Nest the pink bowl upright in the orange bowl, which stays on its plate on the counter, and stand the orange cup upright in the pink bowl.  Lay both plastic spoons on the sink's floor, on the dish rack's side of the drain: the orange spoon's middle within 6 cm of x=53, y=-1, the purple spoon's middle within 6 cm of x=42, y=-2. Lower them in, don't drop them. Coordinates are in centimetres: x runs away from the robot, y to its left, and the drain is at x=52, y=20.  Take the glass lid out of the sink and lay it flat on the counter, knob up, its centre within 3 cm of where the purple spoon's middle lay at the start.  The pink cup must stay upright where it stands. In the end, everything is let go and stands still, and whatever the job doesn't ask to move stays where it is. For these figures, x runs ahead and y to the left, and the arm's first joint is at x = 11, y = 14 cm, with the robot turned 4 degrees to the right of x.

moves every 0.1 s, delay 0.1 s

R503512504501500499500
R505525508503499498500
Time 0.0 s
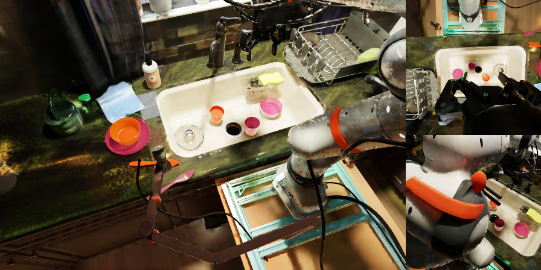C558 R556638412510597478405503470089e596552319

R508538513504499497494
R511546516505498496494
R512549517505498496500
R510536513504499497500
R511535513505499496500
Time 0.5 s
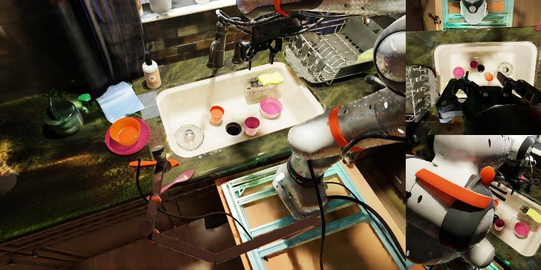C558 R558651415513597481405506469083e595551322

R512536516506499496500
R514541518507499495500
R512534514506500496500
R512536515506500495490
R513538517507499495490
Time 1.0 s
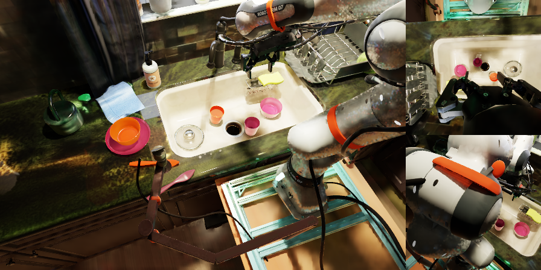C558 R561665420517598486406511467082e593551327

R514542519509499494492
R512535515507500495500
R514536515508500495488
R515536518509499494488
R518540521511499493491
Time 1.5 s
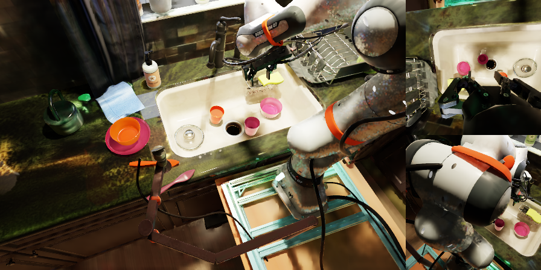C558 R565678425522597495408519466065e591551334

R515532516509499495500
R513535515507500497493
R512537516505500498493
R513542518505501498493
R510536515504501499500
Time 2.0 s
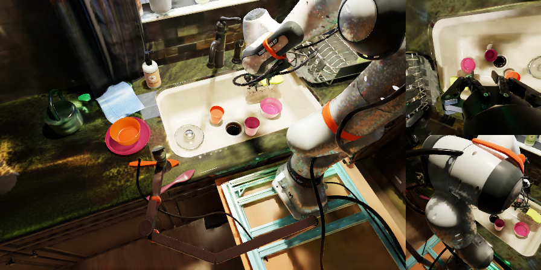C558 R570691430528596504410528466054e588552344

R510539515503501500495
R509540516503501500495
R511543519504501500495
R509536518503501500500
R509539520
